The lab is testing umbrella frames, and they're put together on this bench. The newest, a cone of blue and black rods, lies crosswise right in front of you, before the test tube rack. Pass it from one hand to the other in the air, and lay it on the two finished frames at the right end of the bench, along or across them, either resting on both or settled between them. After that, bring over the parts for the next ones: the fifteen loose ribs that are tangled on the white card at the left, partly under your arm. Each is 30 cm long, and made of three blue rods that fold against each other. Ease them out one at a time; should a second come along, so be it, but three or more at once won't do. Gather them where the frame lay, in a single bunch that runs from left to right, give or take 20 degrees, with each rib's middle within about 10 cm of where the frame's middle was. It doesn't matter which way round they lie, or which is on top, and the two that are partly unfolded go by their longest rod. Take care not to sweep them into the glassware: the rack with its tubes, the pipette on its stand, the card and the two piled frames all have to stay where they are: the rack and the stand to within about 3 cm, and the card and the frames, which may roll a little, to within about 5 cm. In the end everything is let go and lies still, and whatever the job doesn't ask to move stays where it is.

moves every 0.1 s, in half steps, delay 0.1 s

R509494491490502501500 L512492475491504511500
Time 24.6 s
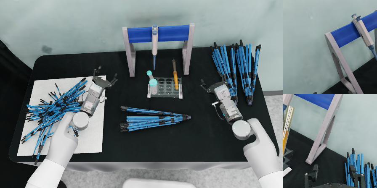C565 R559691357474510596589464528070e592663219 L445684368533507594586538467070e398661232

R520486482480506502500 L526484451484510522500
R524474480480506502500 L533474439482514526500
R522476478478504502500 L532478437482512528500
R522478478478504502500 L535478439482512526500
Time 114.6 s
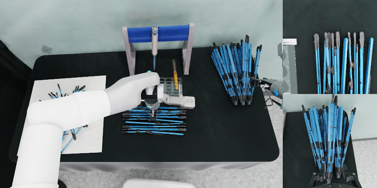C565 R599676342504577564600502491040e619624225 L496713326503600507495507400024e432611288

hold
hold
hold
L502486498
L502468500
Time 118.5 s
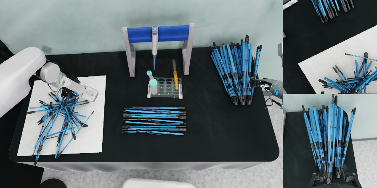C565 R599676342504577564600502491040e619624225 L409678341499598519456517412037e382589259

L347494456490508523500e468510453
L376496457490506519500e474510462
L408496464491504513500e481510472
L446498479495502507500e490506483
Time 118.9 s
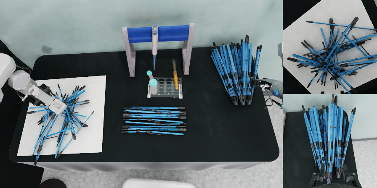C565 R599676342504577564600502491040e619624225 L380677332485598512447502415037e375590250

L479498492e495502494
L496498498
hold
hold
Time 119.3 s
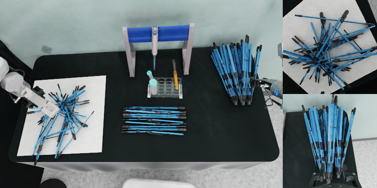C565 R599676342504577564600502491040e619624225 L376677331483598511447500415037e374591248

hold
L510514497501512494500
L522528494503524486500
L525536490502528482500
L523536488500528482500
L523536488500528482500
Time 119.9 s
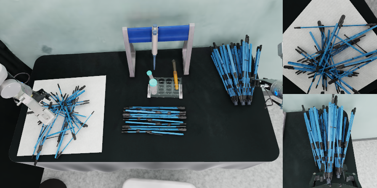C565 R599676342504577564600502491040e619624225 L380682330495599515433508426037e372593245

L521534488503526484500e491528487
L523536488503526484500e493528491
L527538489502528482500
L521540490501524484500
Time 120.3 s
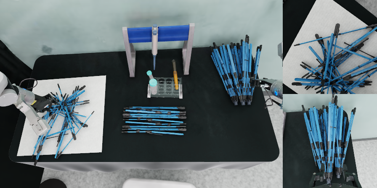C565 R599676342504577564600502491040e619624225 L386688328511598517421519442037e371597244

L519540492501520486500
L518546496499516490500
L518552500499510494500
L514550501
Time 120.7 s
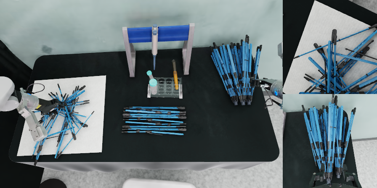C565 R599676342504577564600502491040e619624225 L390697328523596516416528454037e372599246

L510546501
L508536503
L506528501
L502516500498500500463
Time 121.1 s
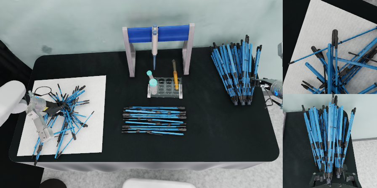C565 R599676342504577564600502491040e619624225 L392704328524596515415528455037e374601250

L500506500498500500463
L502502500500500500476
L502502500500500500477
L500502498500500500477
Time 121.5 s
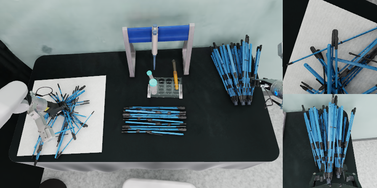C565 R599676342504577564600502491040e619624225 L392706329523596515415528455024e375602251

L500502498500500500477
L498494498
L498488498
L496470498
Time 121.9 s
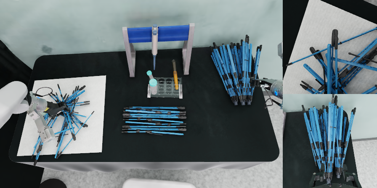C565 R599676342504577564600502491040e619624225 L392705328523596515415527455024e374601251

L498456498
L510444503
L524438504500500498490
L554434501
